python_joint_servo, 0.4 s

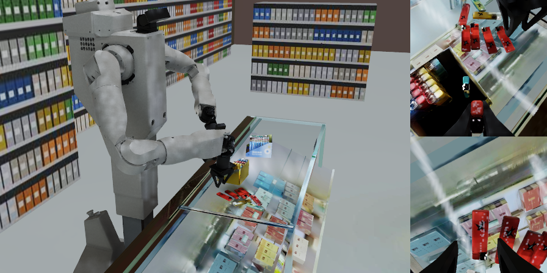R joints -42 -38 70 101 32 8 85, 458 -67 65, -11 7 -99, 42 91 1, 40. L joints 28 67 -71 -129 61 25 -19, 400 109 137, 51 -53 -68, -71 -70 1, 10. Camera 962 -1655 891, -32 88 -34, 94 34 0
right.servo_j([-0.730, -0.671, 1.214, 1.763, 0.552, 0.143, 1.485])
right.gripper.move(0.040)
left.servo_j([0.497, 1.176, -1.245, -2.249, 1.063, 0.435, -0.335])
left.gripper.move(0.010)

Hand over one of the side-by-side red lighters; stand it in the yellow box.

right.servo_j([-0.760, -0.671, 1.255, 1.728, 0.515, 0.135, 1.461])
left.servo_j([0.451, 1.143, -1.237, -2.224, 1.025, 0.426, -0.363])
left.gripper.move(0.000)
